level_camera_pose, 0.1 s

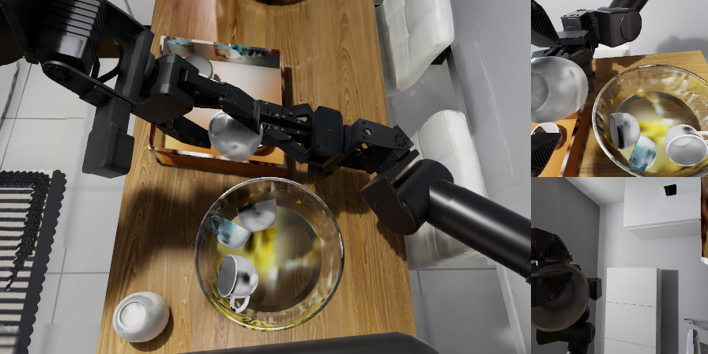R -32 492 297, -95 -31 8, -8 0 -100, 12. L -37 490 264, 62 79 -3, -78 62 8, 92. Camera 714, 1 93 38, 100 -1 0
R492623324405469508492500400012 L491623316562579497422562508092

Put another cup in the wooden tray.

R492623324405469508492500400000 L492624316562578497422562508093
